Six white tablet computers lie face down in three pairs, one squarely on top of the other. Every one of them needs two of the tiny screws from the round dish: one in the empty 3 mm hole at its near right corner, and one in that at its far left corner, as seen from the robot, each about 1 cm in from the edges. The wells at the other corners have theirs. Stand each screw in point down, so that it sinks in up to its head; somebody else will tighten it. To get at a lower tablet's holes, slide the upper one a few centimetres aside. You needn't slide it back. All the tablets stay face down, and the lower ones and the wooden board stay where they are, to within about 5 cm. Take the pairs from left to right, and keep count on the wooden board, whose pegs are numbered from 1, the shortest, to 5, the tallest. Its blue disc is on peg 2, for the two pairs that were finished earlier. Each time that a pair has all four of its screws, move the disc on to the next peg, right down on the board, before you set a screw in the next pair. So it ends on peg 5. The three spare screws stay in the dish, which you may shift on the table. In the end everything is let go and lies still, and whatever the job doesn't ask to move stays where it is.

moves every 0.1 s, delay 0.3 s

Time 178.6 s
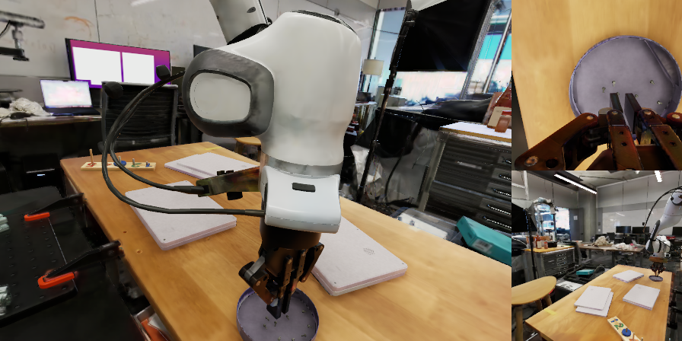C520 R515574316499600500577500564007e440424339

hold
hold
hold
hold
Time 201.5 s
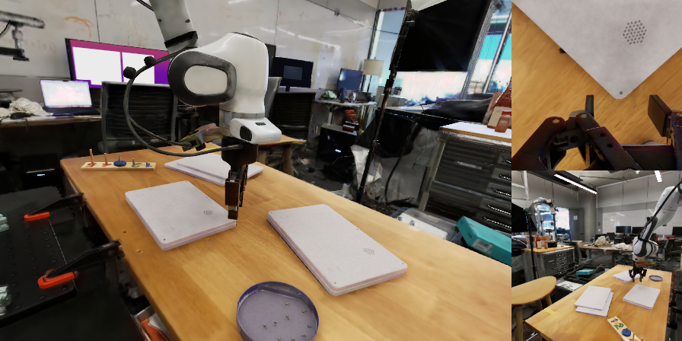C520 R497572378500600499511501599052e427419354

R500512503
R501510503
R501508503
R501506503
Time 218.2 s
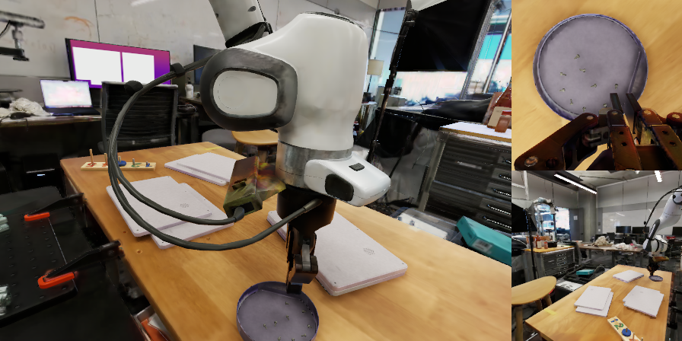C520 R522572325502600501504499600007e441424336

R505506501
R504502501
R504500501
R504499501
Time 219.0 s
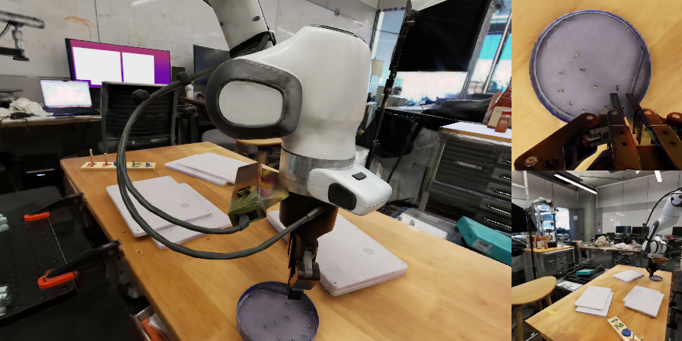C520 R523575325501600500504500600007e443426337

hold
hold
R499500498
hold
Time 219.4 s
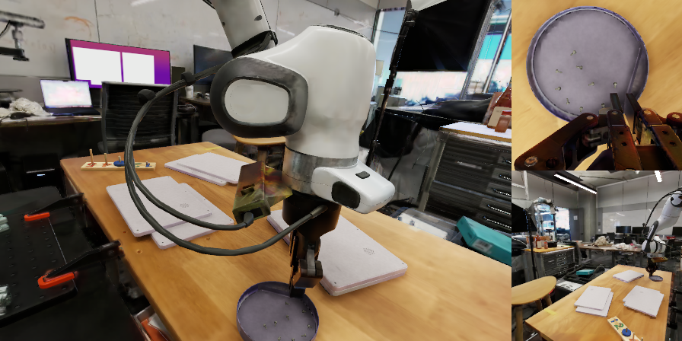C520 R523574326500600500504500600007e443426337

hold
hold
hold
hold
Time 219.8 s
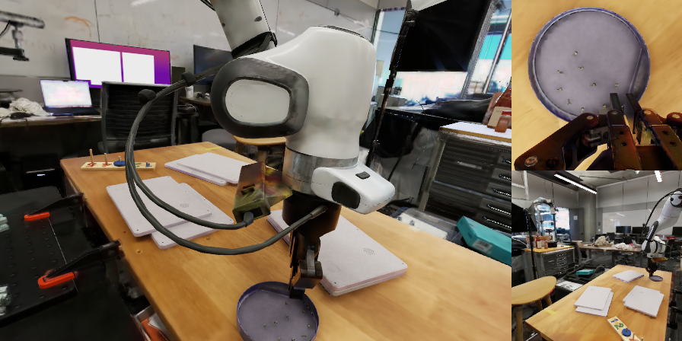C520 R523575325499600499504501600007e443426337

R494499500
R489499500501501500500
R484500500
R481501500
R484501500
R489500501
R493500502
R496501502501500497500
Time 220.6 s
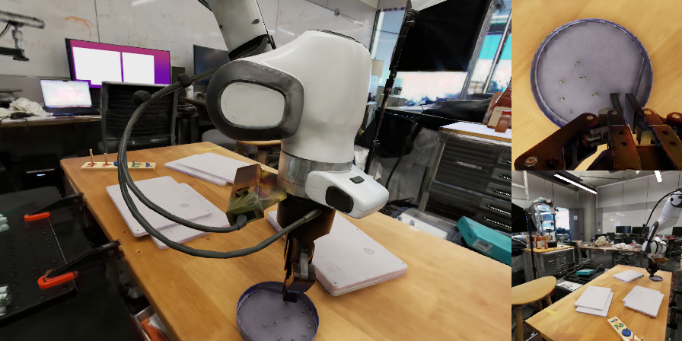C520 R520576325498600499505501600007e443426337

R497502502501500497500
R497504503501500497500
R498505503501500497500
R498505503501500497500
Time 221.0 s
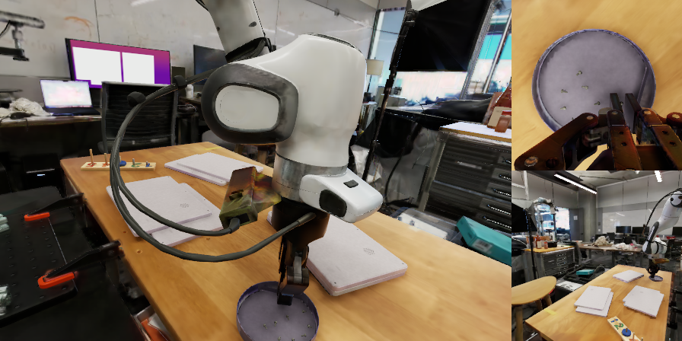C520 R519577324497600499505501600007e443426337

R499505503501500497500
R499505502502500497500
R499505502502500497500
R499504502502501497500
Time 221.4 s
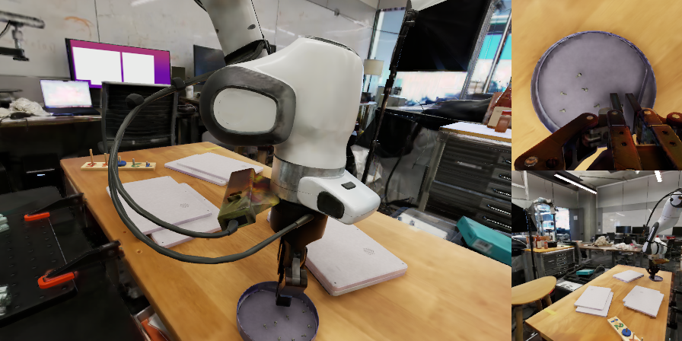C520 R518578324497600498504502600007e444427337

R499504502502501497500
R500503502502501497500
R500503502502500497500
R500503502502500497500
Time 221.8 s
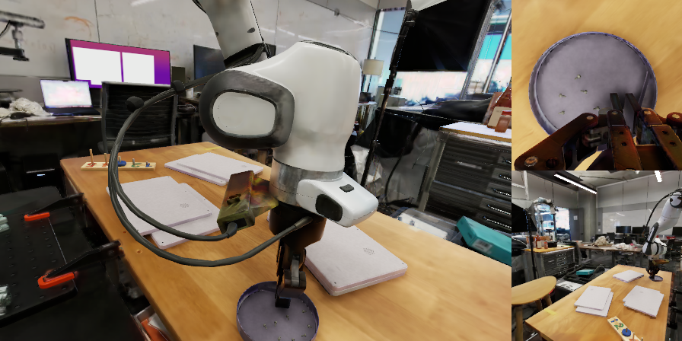C520 R518579325497600498504502600007e444427338

R500503502502500497500
R500503502502501497500
R500502501502501497500
hold
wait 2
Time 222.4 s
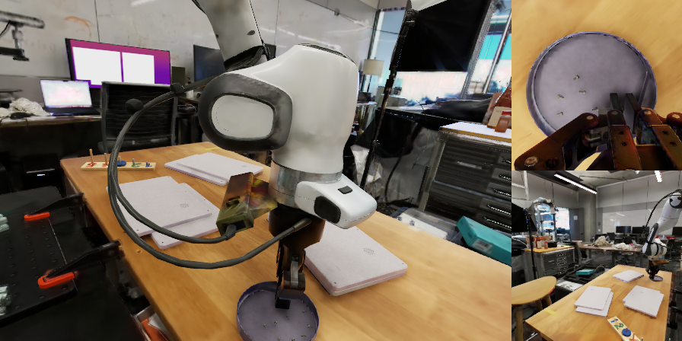C520 R519580325498600499506501600007e444427338

hold
hold
hold
hold
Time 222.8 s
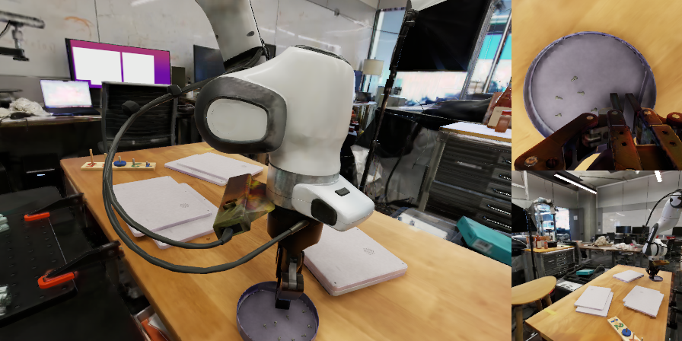C520 R519580325500600500506500600007e445427337

R498500499500499500492
R498500499500499500492
R498500500500499500494
hold
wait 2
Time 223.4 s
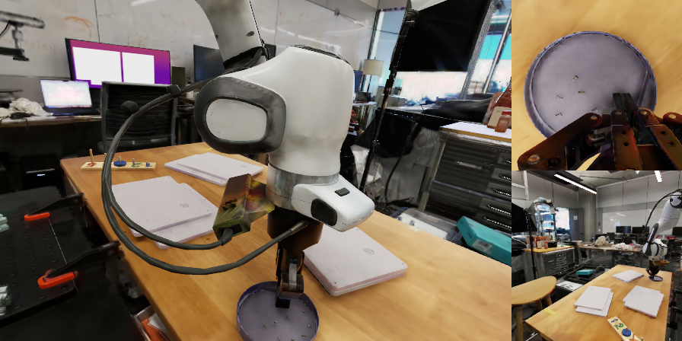C520 R519580325500600500505500600002e445427337

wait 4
R498498500
R498496500
R498493500
R499491500
R500491500
R501491500
R502487500
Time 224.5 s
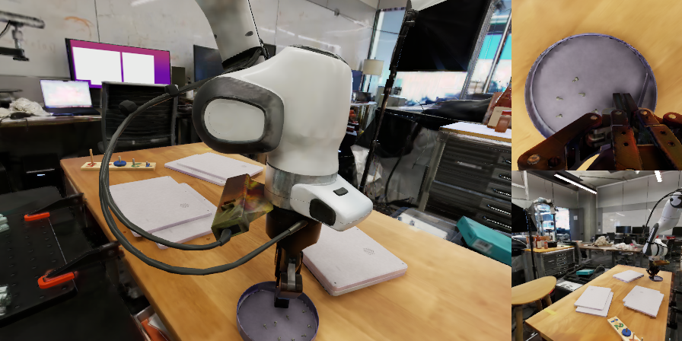C520 R518580325500600500505500600002e444427337

R502483500
R498471503500501503497
R493460505500503506497
R480458513501507513497
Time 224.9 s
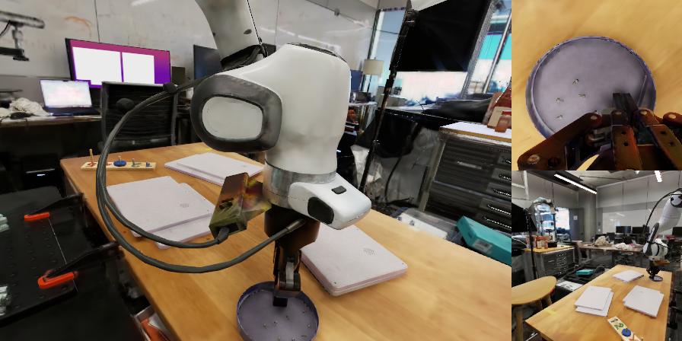C520 R518579325500600500505500600002e443426337

R469459520501511518497
R457469528502515525497
R450478532502518529497
R448489533503519532497
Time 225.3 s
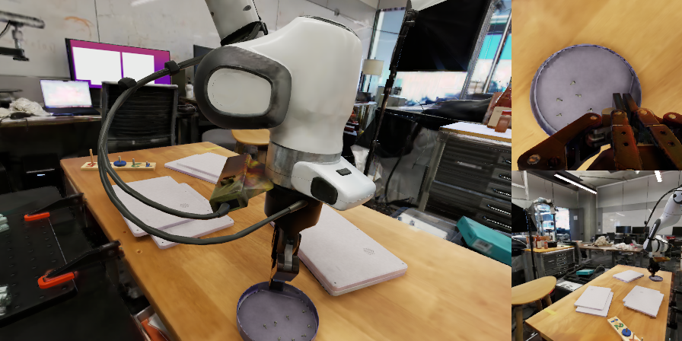C520 R514572327493600503508498600002e439422336

R449496533504520533497
R451503535506520533497
R453509536507521533497
R457513534508520531497
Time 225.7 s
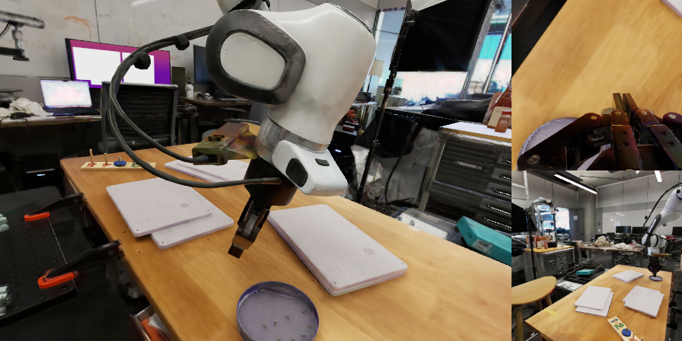C520 R494566339462591514526496597002e436420337

R461515531509519529497
R470513525508516525497
R478511521506513521497
R491506513503509514497
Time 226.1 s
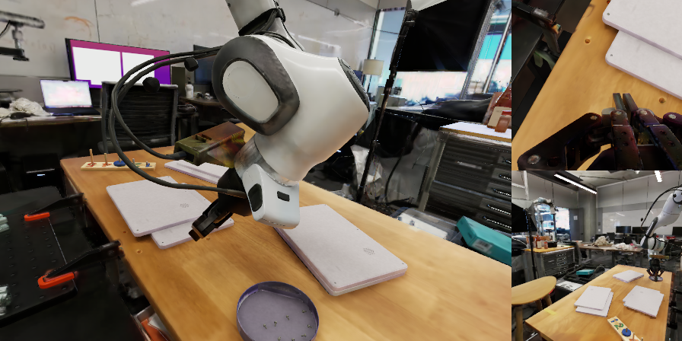C520 R478568349442576530542496591002e441424337

R501502507500505509497
R508498503499503505497
R510496501498502504497
R510495500498502503497
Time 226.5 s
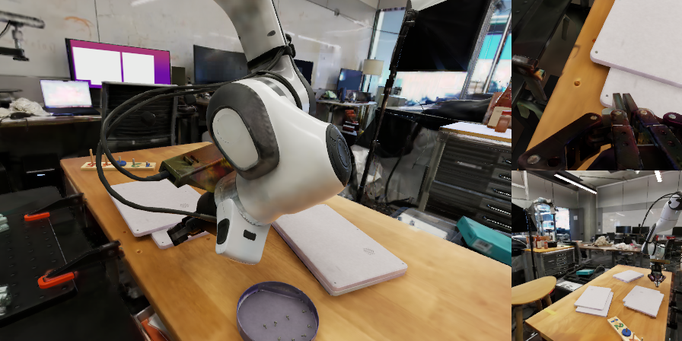C520 R468572355434561543553497585002e447430336

R509496500498502503497
R507498499498501503497
R504500498498501503497
R502501498
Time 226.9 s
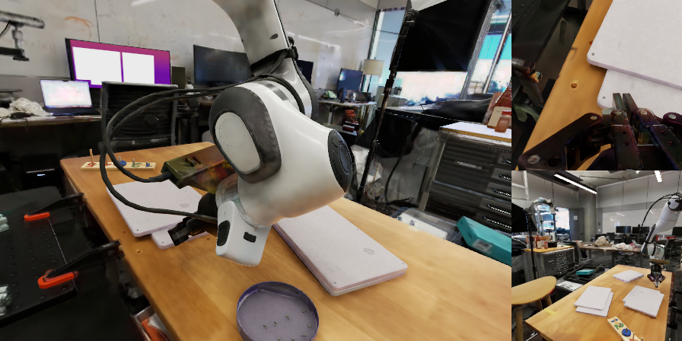C520 R470571356434561544554497584002e448431336

R500502497
R499501497
R498500497
R498499497
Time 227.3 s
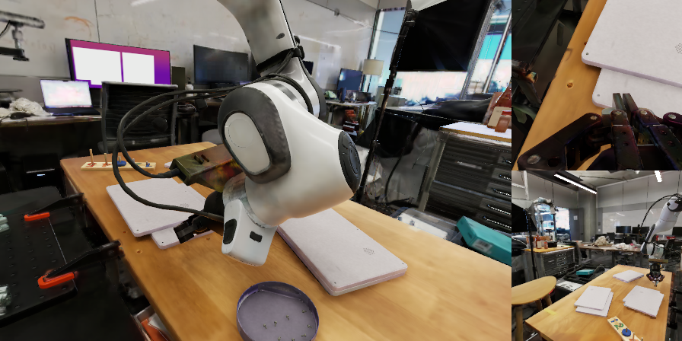C520 R471571356433559545555500583002e449432336

R499498498
R499498498
hold
hold
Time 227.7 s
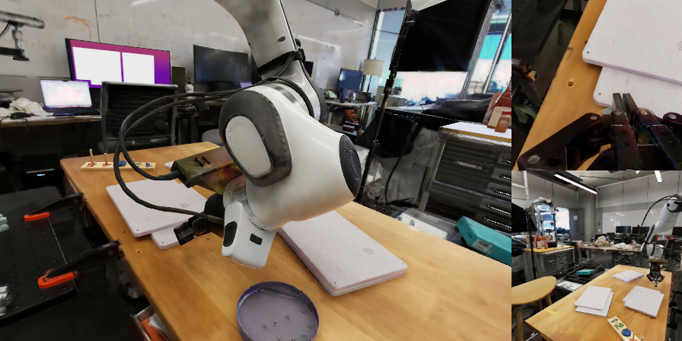C520 R471572356433559544555500583002e449432336

hold
hold
hold
hold
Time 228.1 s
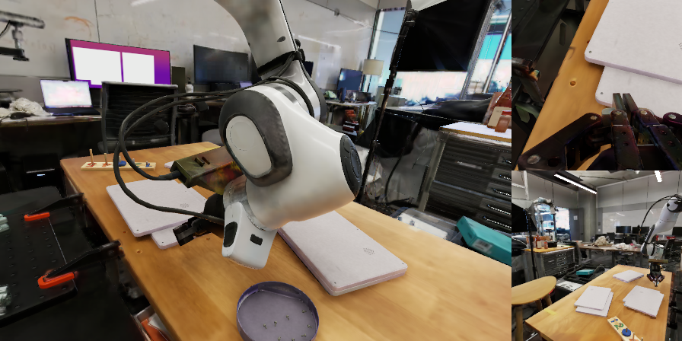C520 R471571355432559544555500584002e449432336

hold
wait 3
R498501501
R498501501
R488503501
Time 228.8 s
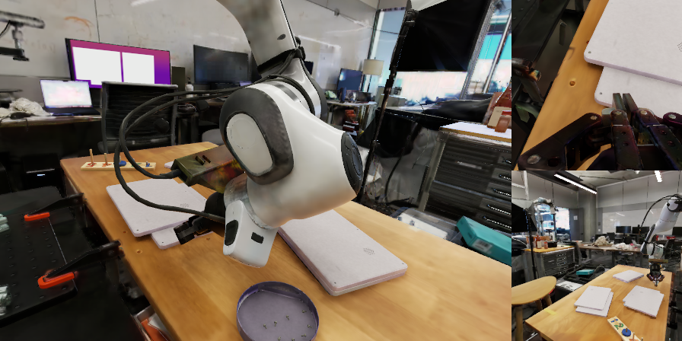C520 R471571356433559544554500584002e449432336

R478505502
R474507502501500500497
R474507502
R482507502501500499497
R488507502
R495506502502500498497
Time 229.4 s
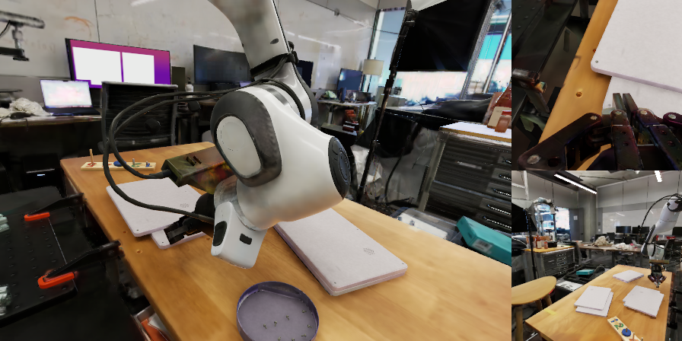C520 R465572356430557543554502584002e449432337

R499506502503501498497
R501506502503501498497
R502507502503501498497
R502507502503501499497
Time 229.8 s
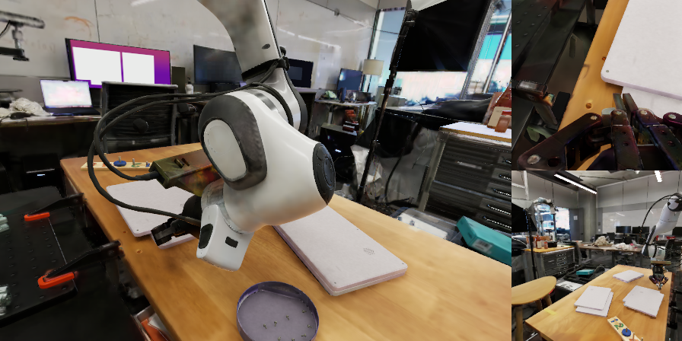C520 R461572356429556543554503584002e448431337

R502507502504501499497
R502507502504501500497
R502508502504501500497
R503507503504501501497
R504506503504501501497
R505504503503501502497
R504502502502501502498
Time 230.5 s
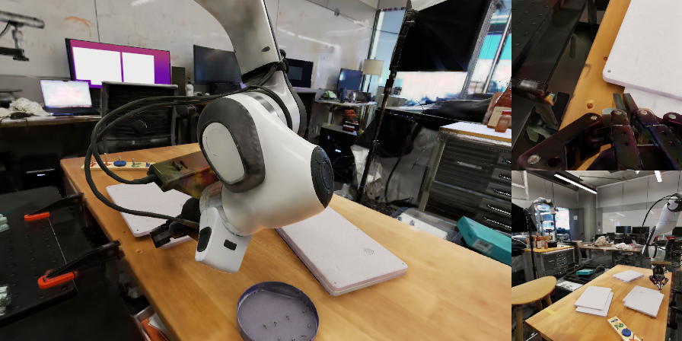C520 R461573355429556543553502585002e449432337

R503500502
R502500501501500502497
hold
R500499501501500502497
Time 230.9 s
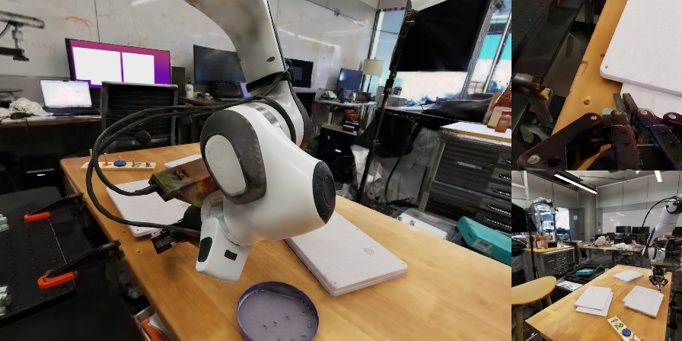C520 R462575356429553546554500584002e451434336

hold
R499500500501500502497
hold
R500501499501500502497
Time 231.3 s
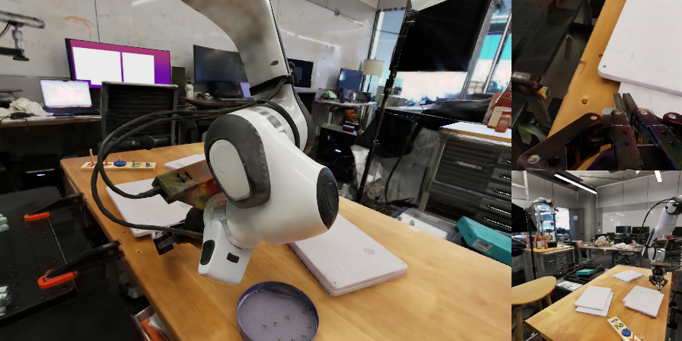C520 R462575356428552547554500584002e452436336

hold
R500502499501500502497
hold
R500501500501499502497
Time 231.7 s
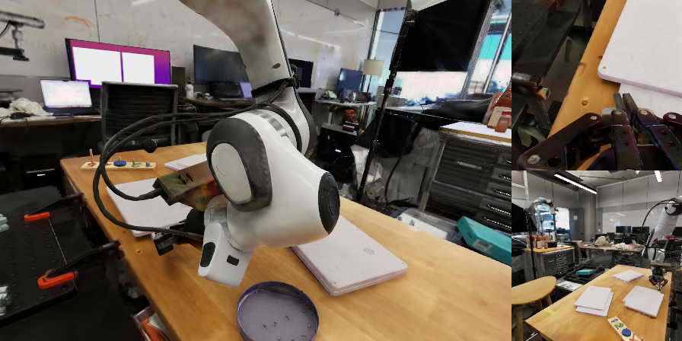C520 R462575356427550547555500584002e453437336

R500501500
R500501500502499502497
hold
R500501498
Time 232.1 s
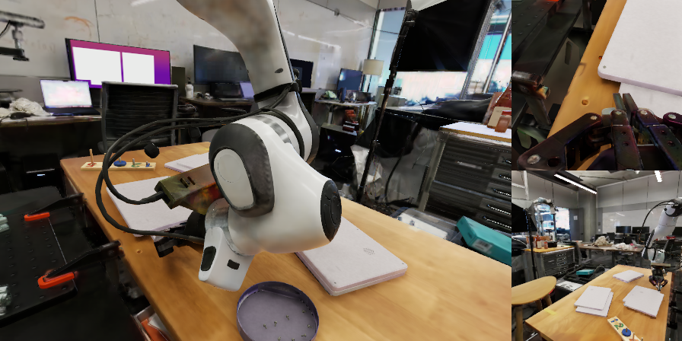C520 R462575356427548548555500584002e454438335

R500501498501500502497
R500501498
R500502498
R500502499501499502497
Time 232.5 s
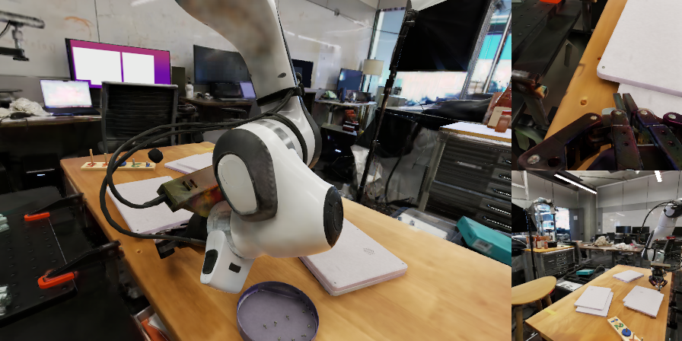C520 R462575356426546548554500584002e455439335

R500503499
R500503499
R499503498
R499503498
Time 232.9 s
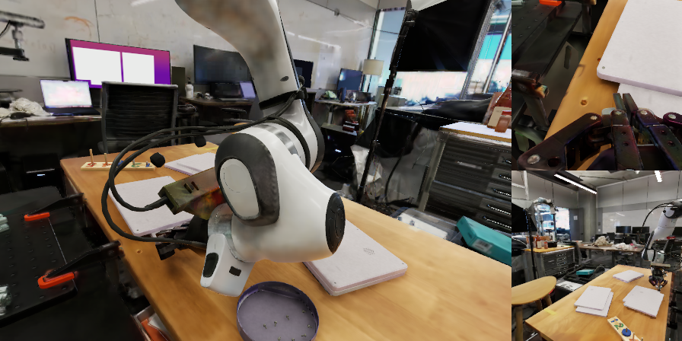C520 R462575356425544549555500584002e456440335

R499503498
R499503498
R499503498
R499503498
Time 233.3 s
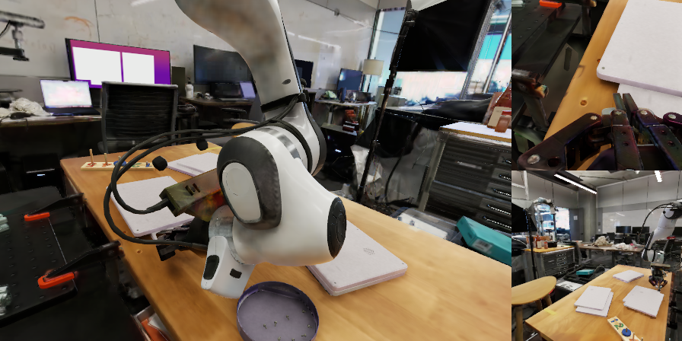C520 R462575356425543549554499584002e456441335

R499503498
R499503498
R499503498
R499498499
R499493498
R500488498
R500484498
R510480499496500495497
R520476499493501489497
R526481500490501486497
R525487501489502485497
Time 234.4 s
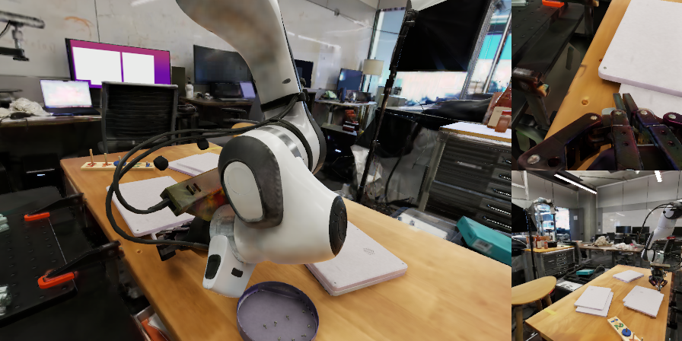C520 R462575356424544548553499585002e456440335

R512489503491502490497
R501491503493502495497
R494491501495502498497
R493492500496502499497
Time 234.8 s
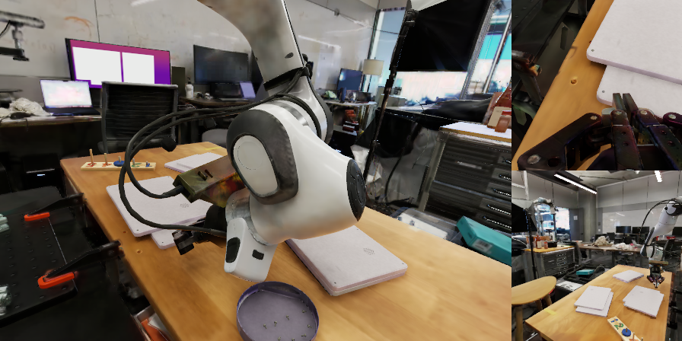C520 R472574356431557545553497585002e453436335

R494491500497502499497
R495490500497502499497
R496490502497502499497
R497492503
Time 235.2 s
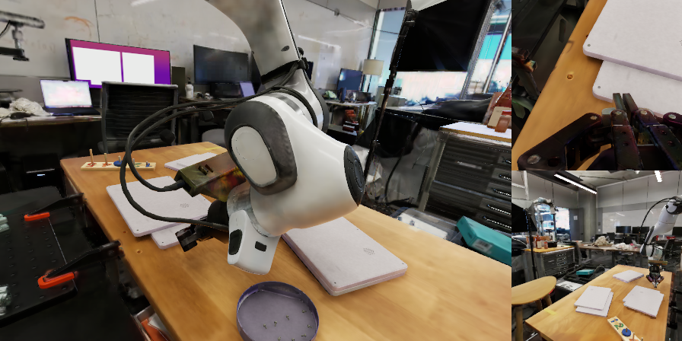C520 R472574356432559544553498585002e451434336

R498495503
R499498501
hold
R501503500
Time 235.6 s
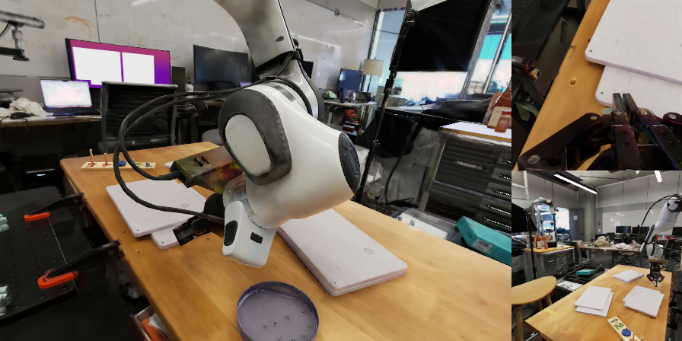C520 R470571356433560543554500584002e449432337

R502503500
R502503501
R502503501
R502503501
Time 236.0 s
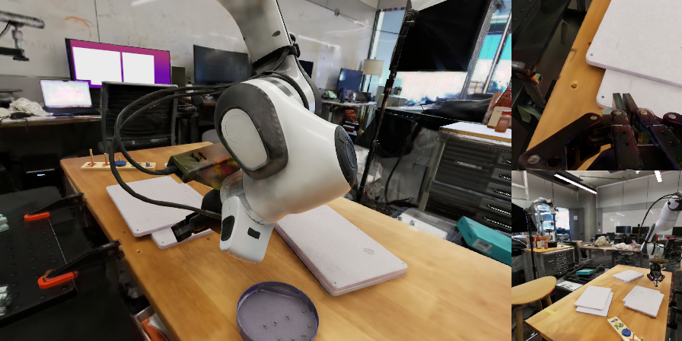C520 R470571356433561543554501584002e448431337

R502503501
R503502501
R503502501
R503502501
R503501500
R502500500
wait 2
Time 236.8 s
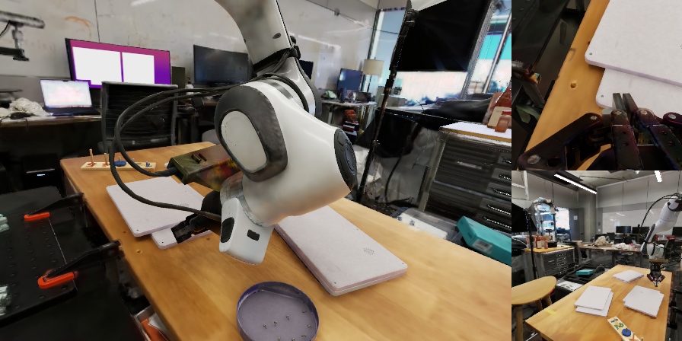C520 R470571356433561543554501584002e448431337

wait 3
R489501501502500501497
R480502501
R474504501502500502497
R471504501
R477504501501500502497
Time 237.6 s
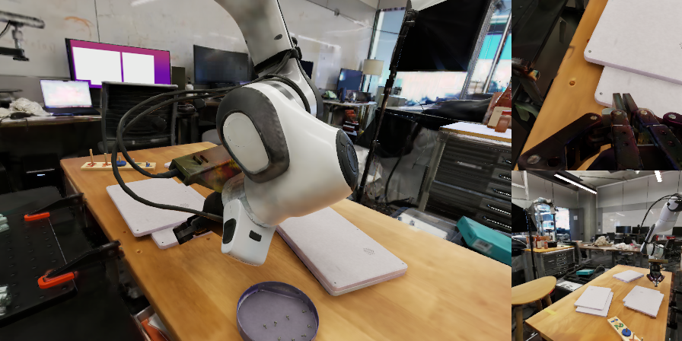C520 R470572356433560543554500584002e449432337

R483504501
R490503501501500500497
R493503501
R495503500501500500497
